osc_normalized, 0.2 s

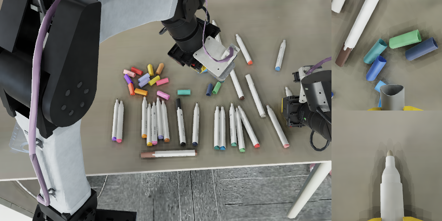R 324 -143 13, 73 10 -67, 15 -99 1, 11. L 363 77 106, 19 -37 -91, -71 59 -38, 11. Camera -79 110 606, 52 8 -85, 8 -100 -4

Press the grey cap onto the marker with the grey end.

[-0.008, -0.006, 0.179, -0.005, 0.007, 0.003, 1.00, -0.024, -0.016, -0.021, -0.054, -0.063, 0.000, 1.00]
